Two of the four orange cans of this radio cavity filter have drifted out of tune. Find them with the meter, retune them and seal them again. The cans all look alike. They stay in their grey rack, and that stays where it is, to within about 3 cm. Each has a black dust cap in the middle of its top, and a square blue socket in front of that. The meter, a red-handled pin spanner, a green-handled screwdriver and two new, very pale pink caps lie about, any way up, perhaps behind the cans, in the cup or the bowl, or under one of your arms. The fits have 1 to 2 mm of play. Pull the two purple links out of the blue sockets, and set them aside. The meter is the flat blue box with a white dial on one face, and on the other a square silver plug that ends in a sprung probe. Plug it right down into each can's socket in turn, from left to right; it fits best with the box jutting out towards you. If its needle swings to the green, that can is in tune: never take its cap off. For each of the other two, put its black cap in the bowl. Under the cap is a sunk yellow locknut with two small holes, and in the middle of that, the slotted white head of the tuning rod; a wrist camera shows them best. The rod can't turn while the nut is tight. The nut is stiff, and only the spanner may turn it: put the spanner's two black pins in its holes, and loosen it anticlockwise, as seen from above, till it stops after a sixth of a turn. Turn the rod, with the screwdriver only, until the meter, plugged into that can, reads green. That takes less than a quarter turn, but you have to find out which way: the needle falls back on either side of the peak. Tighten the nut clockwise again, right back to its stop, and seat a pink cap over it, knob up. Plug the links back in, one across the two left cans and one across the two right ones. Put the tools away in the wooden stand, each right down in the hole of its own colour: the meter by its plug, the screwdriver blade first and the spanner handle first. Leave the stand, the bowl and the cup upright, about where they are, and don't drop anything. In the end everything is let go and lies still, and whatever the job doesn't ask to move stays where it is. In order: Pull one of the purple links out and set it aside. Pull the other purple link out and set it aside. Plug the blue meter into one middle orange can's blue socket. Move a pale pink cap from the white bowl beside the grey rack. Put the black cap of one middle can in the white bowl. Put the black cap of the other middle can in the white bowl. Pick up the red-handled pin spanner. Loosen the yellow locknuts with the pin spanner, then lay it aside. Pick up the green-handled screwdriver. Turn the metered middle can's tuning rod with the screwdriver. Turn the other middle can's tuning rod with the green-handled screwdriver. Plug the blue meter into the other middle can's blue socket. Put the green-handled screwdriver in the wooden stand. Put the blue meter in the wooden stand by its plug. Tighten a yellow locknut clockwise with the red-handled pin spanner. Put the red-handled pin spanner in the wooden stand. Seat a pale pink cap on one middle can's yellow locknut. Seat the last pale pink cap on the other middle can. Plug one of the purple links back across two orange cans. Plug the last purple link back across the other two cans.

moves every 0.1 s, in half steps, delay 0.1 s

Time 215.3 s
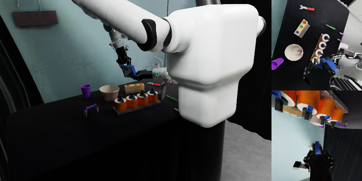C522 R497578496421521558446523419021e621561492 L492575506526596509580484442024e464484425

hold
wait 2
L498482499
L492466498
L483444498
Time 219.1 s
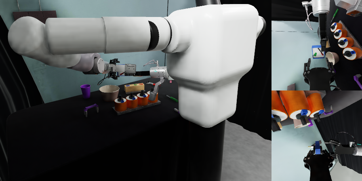C522 R488577497408515537461472413021e628561490 L480568493528532591496595468071e448511362

L503508515501500503500
L503504513
L501504507
hold
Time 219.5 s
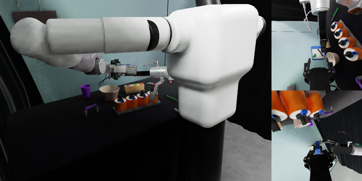C522 R488577497408515537461472413021e628561490 L481569495527532591495595468071e447512365

hold
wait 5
L504504513
L508508524501500498500
L509508518
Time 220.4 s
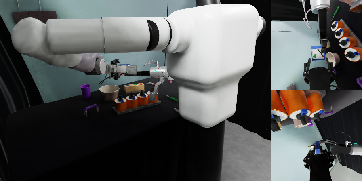C522 R488577497408515537461472413021e628561490 L481570497527532591496595468071e447512367

L506508514
L505506516503498499500
L506506514
L505508512
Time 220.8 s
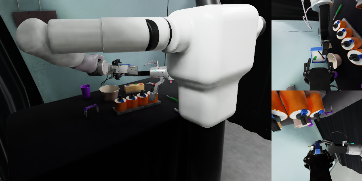C522 R488577497408515537461472413021e628561490 L482571501527530592497595470071e446512372

L504506513
L504504509
L504504506
L502502510
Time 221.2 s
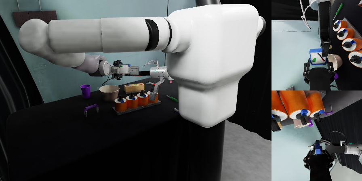C522 R488577497408515537461472413021e628561490 L483572503527530592497595470071e445513375

L501502507
hold
L500500500500500500460
L502500501500500500460
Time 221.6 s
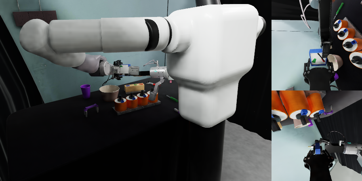C522 R488577497408515537461472413021e628561490 L483572504527530592497595470067e445513377

L502500501500500500460
L500500500500502500460
L500500500500502500460
hold
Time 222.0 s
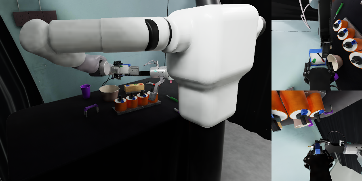C522 R488577497408515537460472413021e628561490 L483573504527530591497595470064e445513377

hold
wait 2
R500500500500500500517
R500500500500500500517
R500500500500500500514
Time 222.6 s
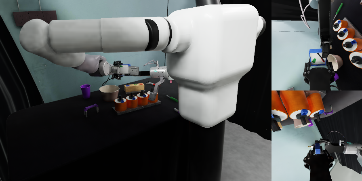C522 R488577497408515537460472413028e628561490 L483573504527530591496595470064e445513377

hold
hold
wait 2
R525498490
R550494481
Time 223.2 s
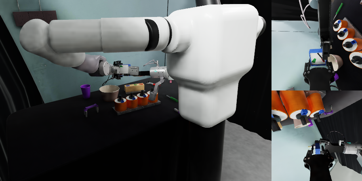C522 R489576496408515536461471413036e629561490 L483573504527530591496595470064e445513377

R567500491
R574502504
R552504508
R548504520
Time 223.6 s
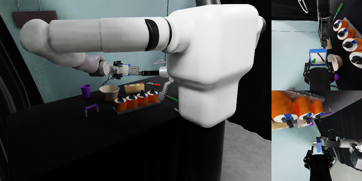C522 R501576495408515536461471413036e640556490 L483572504527530591497595470064e445513377

R557502533
R567506545
R545506532
R545506532 L502496496495500504490
